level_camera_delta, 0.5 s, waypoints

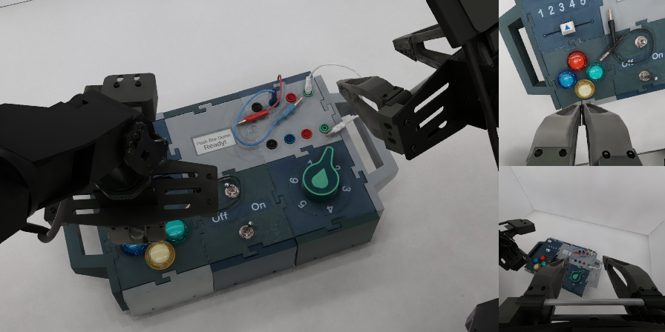R 121 462 342, -54 56 63, 77 2 64, 70. L -104 600 237, 0 100 1, 100 0 6, 0. Camera 750, 0 88 47, 100 0 0

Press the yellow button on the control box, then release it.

R500500500 L502536500500501501500
